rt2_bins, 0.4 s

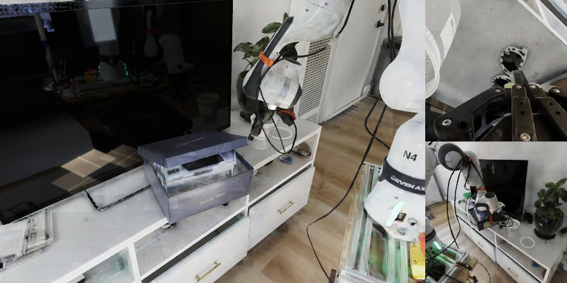R 491 -251 110, 33 1 -94, -31 95 -9, 0. Camera 124 688 686, 43 -74 -51, -86 -50 0

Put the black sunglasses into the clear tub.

0 138 134 106 144 108 107 128
